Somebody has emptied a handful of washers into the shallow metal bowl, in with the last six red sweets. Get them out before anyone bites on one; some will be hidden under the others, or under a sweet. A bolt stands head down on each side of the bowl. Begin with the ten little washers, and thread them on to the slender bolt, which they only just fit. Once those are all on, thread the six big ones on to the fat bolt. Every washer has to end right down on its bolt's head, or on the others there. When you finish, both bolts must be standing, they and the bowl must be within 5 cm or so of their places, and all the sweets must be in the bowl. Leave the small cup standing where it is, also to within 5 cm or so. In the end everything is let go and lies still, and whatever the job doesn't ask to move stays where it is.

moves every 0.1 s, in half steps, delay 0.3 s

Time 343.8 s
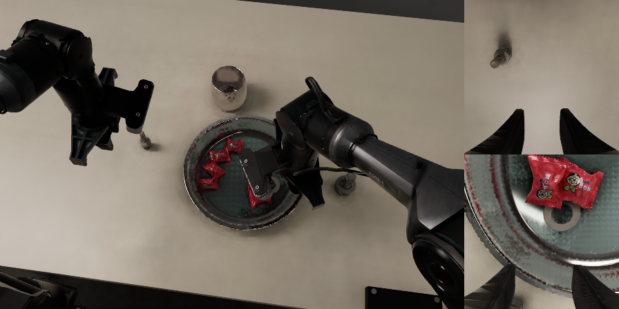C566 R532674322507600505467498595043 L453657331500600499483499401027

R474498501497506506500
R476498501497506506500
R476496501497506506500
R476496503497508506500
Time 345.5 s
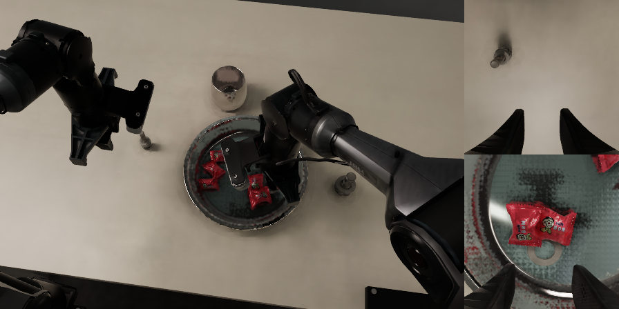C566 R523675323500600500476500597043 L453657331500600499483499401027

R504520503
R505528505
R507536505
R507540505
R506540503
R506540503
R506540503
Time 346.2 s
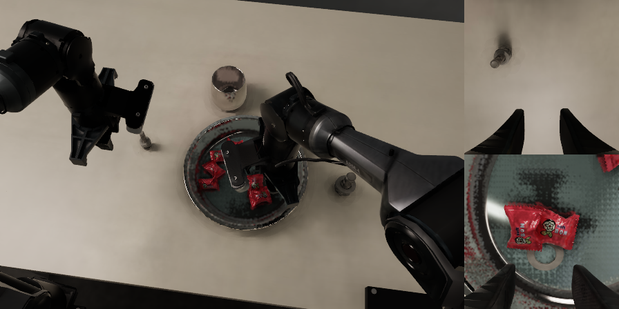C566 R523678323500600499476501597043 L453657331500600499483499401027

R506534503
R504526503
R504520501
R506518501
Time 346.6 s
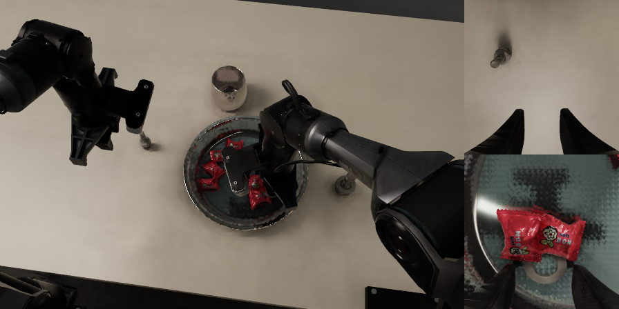C566 R524683323500600499476501597043 L453657331500600499483499401027

R506516501
R506514501
R506512501
R506510501
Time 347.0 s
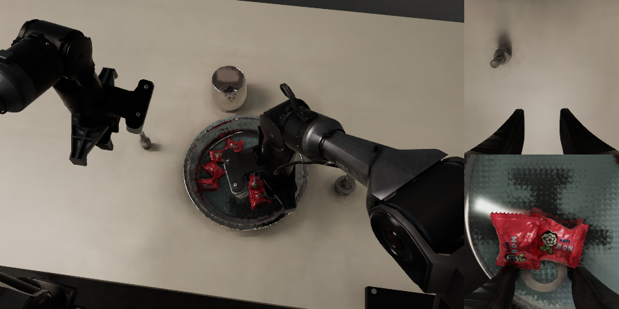C566 R523685323500600500476500597043 L453657331500600499483499401027

R506510499
R506510499
R506508499500500500485
R504506500500500500485
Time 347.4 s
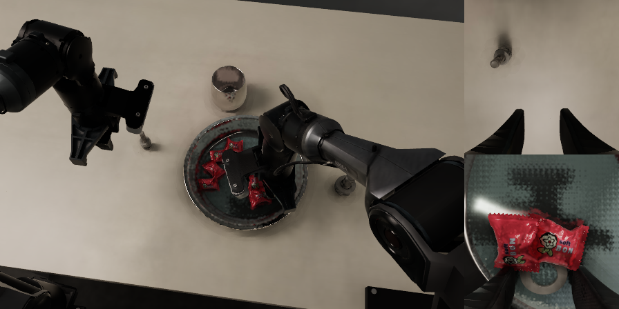C566 R523686323500600500475500597043 L453657331500600499483499401027

R506506497500500498492
R506506497500500498494
R504506498500500498494
R503506496498500498494
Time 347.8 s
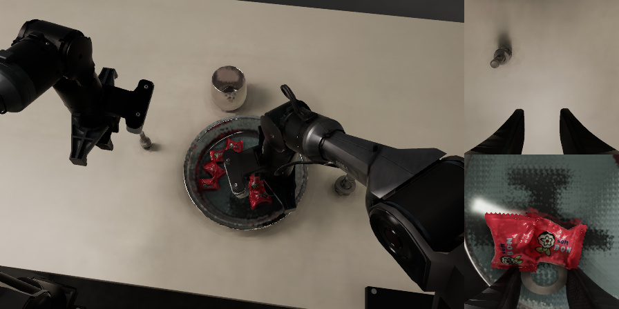C566 R523686323499600500476499597035 L453657331500600499483499401027

R503506496498500498504
R503506496
R510500499
R514494498
R516490500
R518486500
R512470500
R508456499
R504458500
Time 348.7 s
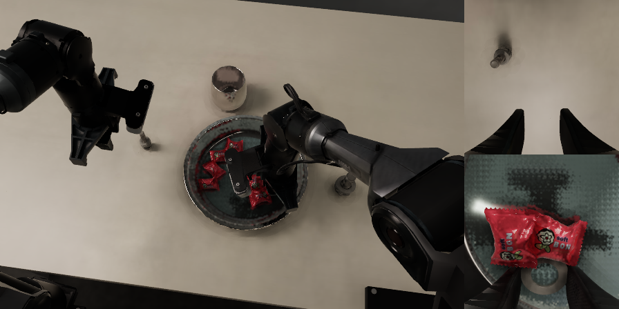C566 R524686324499600500476499597035 L453657331500600499483499401027

R500468502
R497476506
R497478508
R497480508
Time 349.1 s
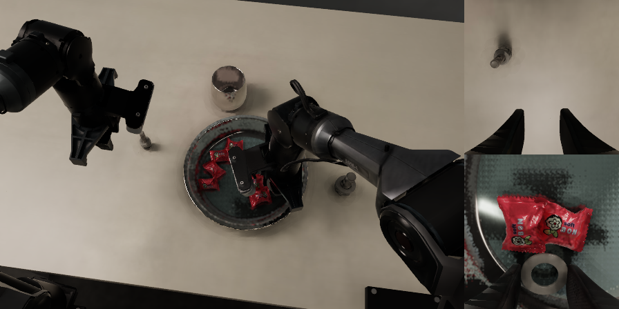C566 R526683323500600499476501597035 L453657331500600499483499401027

R497480508
R497484506
R499490504
R500494502
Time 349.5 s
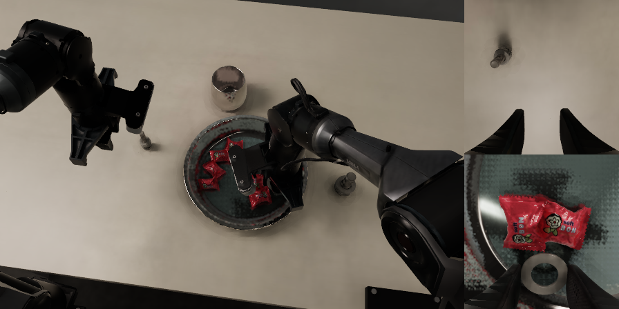C566 R526682323500600499476501597035 L453657331500600499483499401027

R500498500
hold
hold
hold
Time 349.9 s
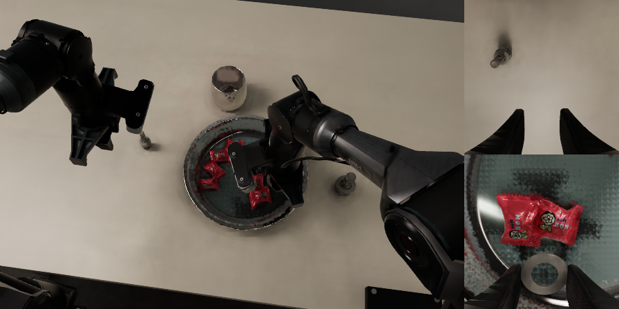C566 R526681324500600500476500597035 L453657331500600499483499401027

R504472498503496494500
R510442497507490489500
R537430489508486483500
R562432482508482481500
R578452476505482479500
R587468471503482479500
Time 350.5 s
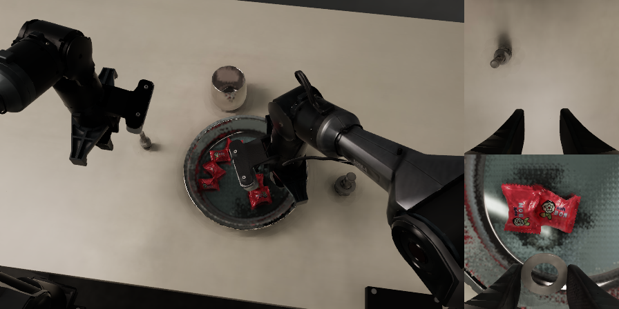C566 R528673324504600503472498596035 L453657331500600499483499401027

R576484476502486482500
R570488479502486484500
R562488482502488486500
R558490483500490486500
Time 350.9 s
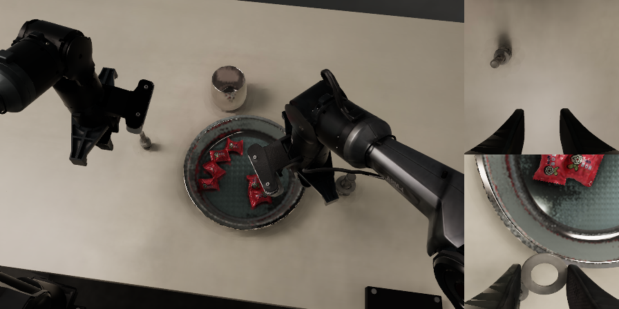C566 R538666321512599508464497593035 L453657331500600499483499401027

R551492486500492488500
R537496487499494492500
R527506493497496494500
R522514497
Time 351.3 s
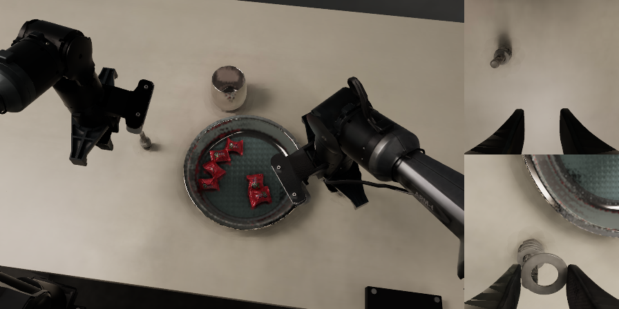C566 R547663319519598511458498591035 L453657331500600499483499401027

R518520502
R514520502
R512520502
R513524504
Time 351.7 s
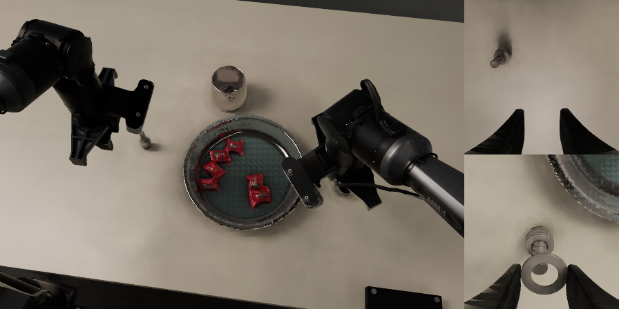C566 R551662318521597512456499590035 L453657331500600499483499401027

R515526504
R513524504
R508520501
R504516500
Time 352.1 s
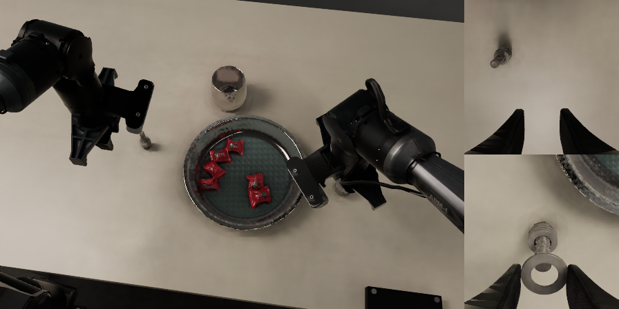C566 R553663319521597511457499590035 L453657331500600499483499401027

R502514500
R502514498
R502514498
R502512498
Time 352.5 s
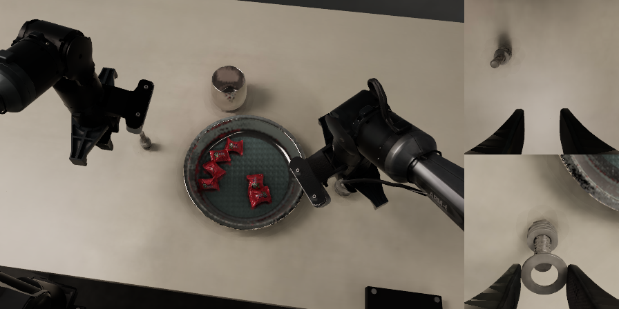C566 R554664319521597511457499590035 L453657331500600499483499401027

R502506500
hold
hold
hold
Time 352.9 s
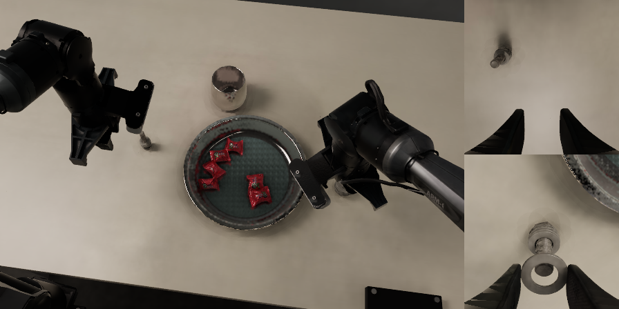C566 R554666319522597510456500590035 L453657331500600499483499401027

hold
R500504500
R500506500
R504510501
R506512503
R509512507
R511512507
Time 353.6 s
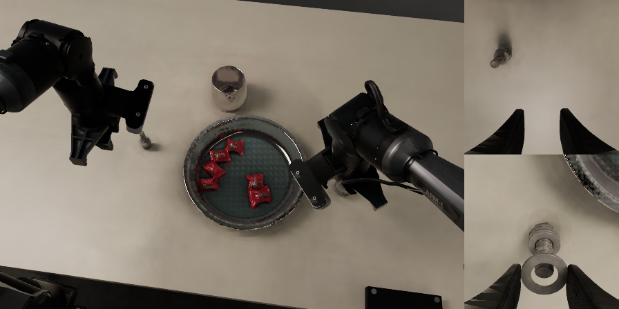C566 R555667319522597510456500590035 L453657331500600499483499401027

R509510505
R509508505
R506508503
R506508503
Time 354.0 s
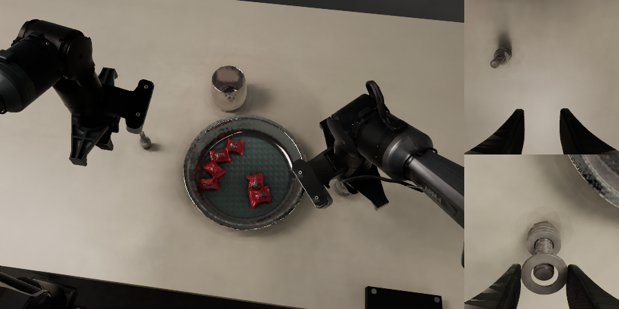C566 R556669320522597510456500590035 L453657331500600499483499401027

R506508503
R507506505
R507506505
R504504503
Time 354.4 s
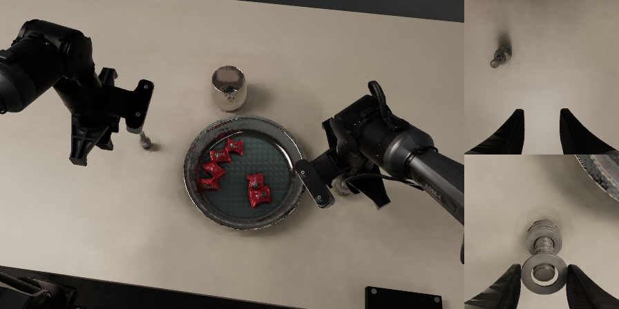C566 R557670321522597510456500590035 L453657331500600499483499401027

hold
R500504500
R500508498
R498512498
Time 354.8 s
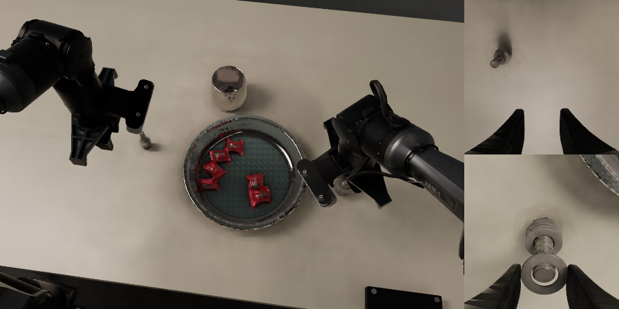C566 R558671321522597510456500590035 L453657331500600499483499401027

R498514498
R498508498
R498504498
hold
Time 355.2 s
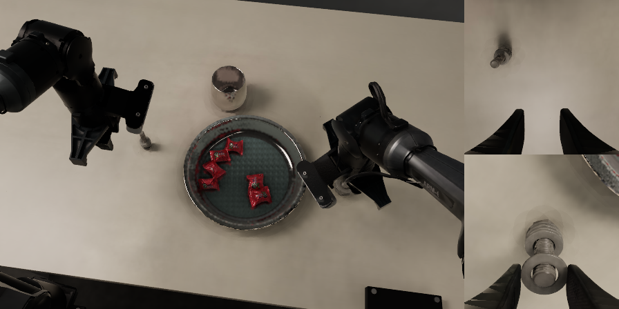C566 R558672321521597510455501590035 L453657331500600499483499401027

hold
R498504498
R498508498
R496514499
R496518499
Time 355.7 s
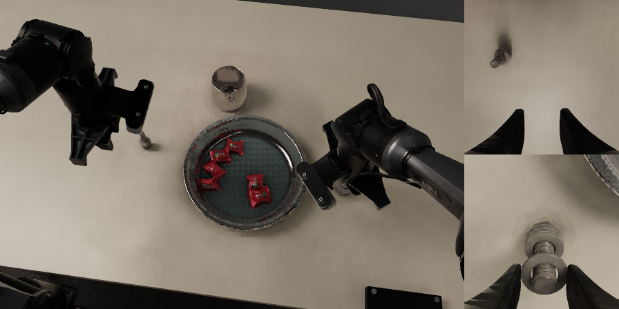C566 R558673321521597510455500590035 L453657331500600499483499401027

R496516500
R496514500
R496508499500500500514
R496506499500500500509
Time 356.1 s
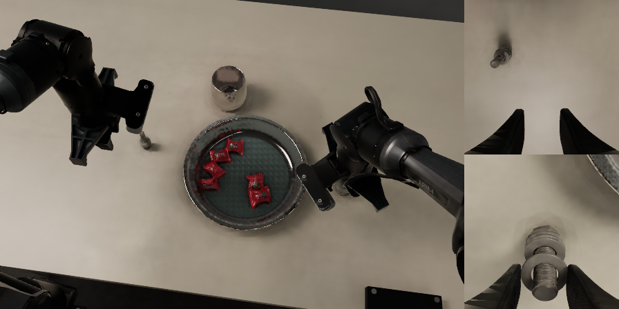C566 R558675321522597510456501590035 L453657331500600499483499401027

R496502499
R496502499
R496500499
R496500499
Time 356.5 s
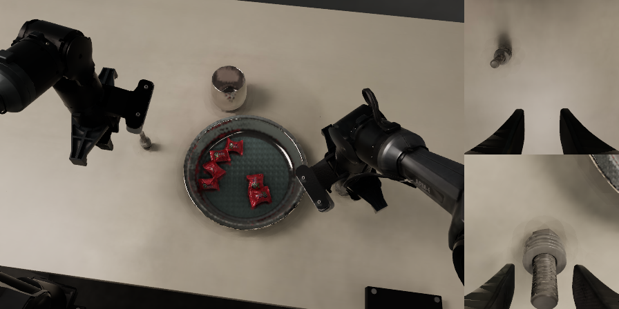C566 R558676321522597510456501590044 L453657331500600499483499401027

R494470497
R491438495
R495422489500506504500
R498418482501512510500
R504438471500524516500
R512452466498532518500
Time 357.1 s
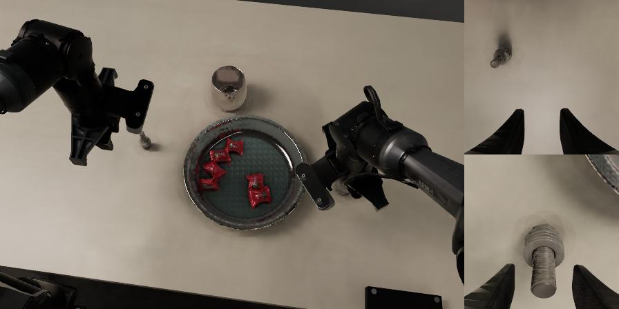C566 R558672321522597511456500590044 L453657331500600499483499401027

R518462466497538521500
R519468461495540521500
R519470459493542521500
R519470457493542521500
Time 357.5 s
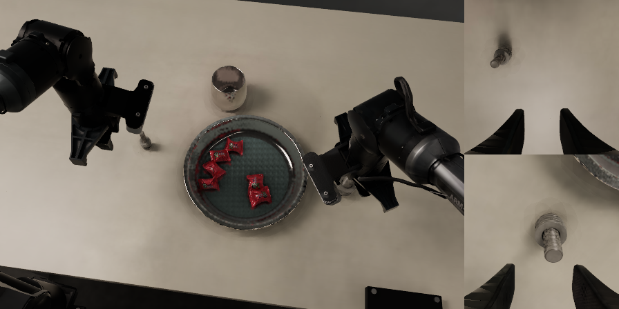C566 R559663318516598509466497594044 L453657331500600499483499401027

R517470458491542521500
R517470458491542521500
R510478468494528515500
R504486481495516509500
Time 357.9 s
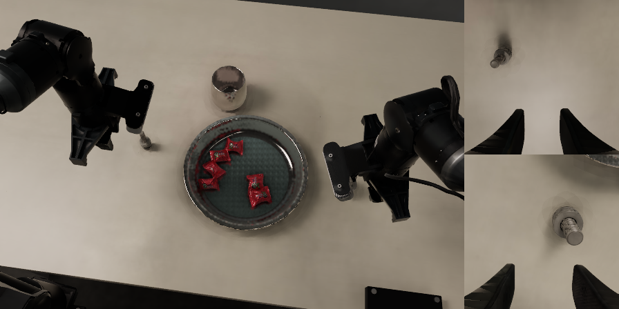C566 R562659313508600504488497599044 L453657331500600499483499401027

R499492490499506504500
R499494492499504504500
R499494494
R499494494
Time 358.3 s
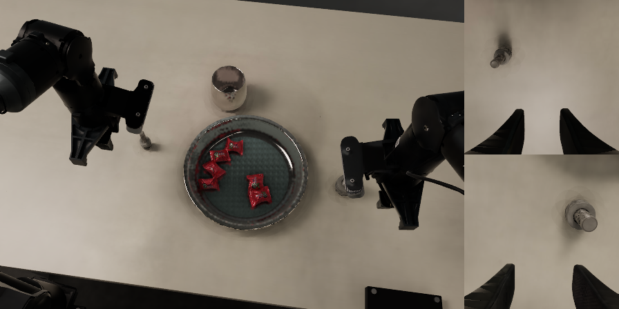C566 R564656309502600501502499600044 L453657331500600499483499401027

R500494496
R500496496
hold
hold
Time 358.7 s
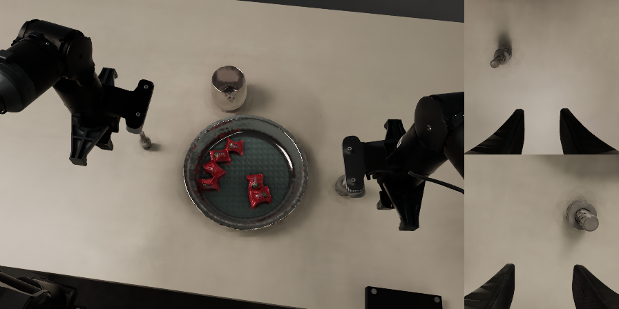C566 R564656308501600500504500600044 L453657331500600499483499401027

hold
hold
hold
hold
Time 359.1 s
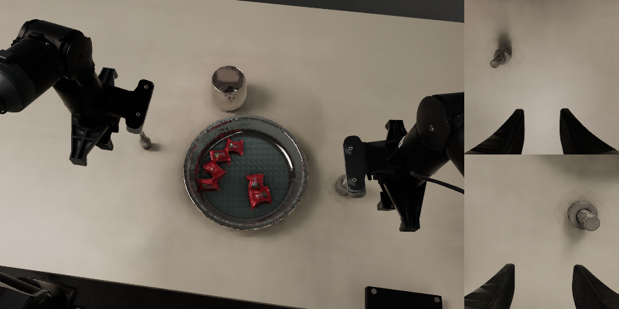C566 R564655308500600500504500600044 L453657331500600499483499401027

hold
hold
hold
hold
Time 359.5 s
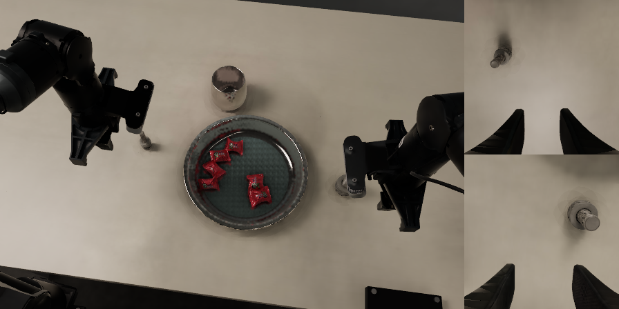C566 R564655308500600500504500600044 L453657331500600499483499401027

hold
hold
hold
hold
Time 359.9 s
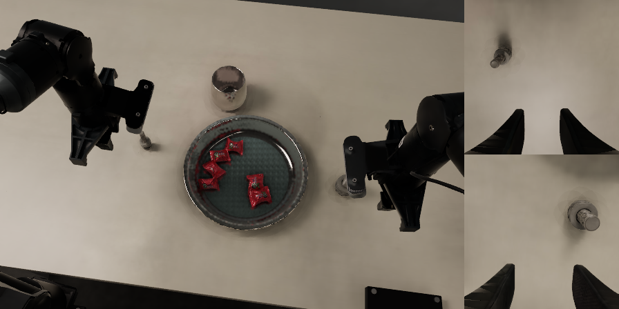C566 R564655308500600500504500600044 L453657331500600499483499401027

done
